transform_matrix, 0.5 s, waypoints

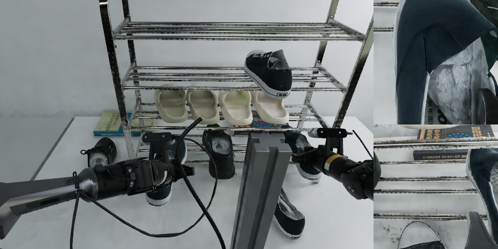R 335 -278 200, 91 6 -42, 4 -100 -6, 27. L 262 106 194, 73 -25 -63, -18 -97 18, 4. Camera -242 69 678, 83 0 -56, 1 -100 0
right matrix: 0.420 0.040 0.907 0.335 -0.036 -0.998 0.060 -0.278 0.907 -0.058 -0.417 0.200; gripper: 0.027
left matrix: 0.657 -0.176 0.733 0.262 0.024 -0.967 -0.254 0.106 0.754 0.185 -0.631 0.194; gripper: 0.004

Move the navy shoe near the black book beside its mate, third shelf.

right matrix: 0.512 0.052 0.857 0.368 -0.049 -0.995 0.090 -0.305 0.857 -0.088 -0.507 0.180
left matrix: 0.660 -0.231 0.714 0.215 -0.020 -0.957 -0.291 0.127 0.751 0.178 -0.636 0.271; gripper: 0.000
